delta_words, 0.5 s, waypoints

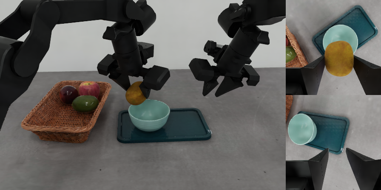R 188 330 628, -30 92 23, 93 23 30, 37. L -16 323 622, 17 95 27, 84 1 -54, 50. Camera 458, 0 47 88, 100 0 0

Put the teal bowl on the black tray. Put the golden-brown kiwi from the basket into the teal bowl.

R right 23 up 4 near 6 tipaway 0 open 1 L right 22 down 1 away 1 cw 2 close 14
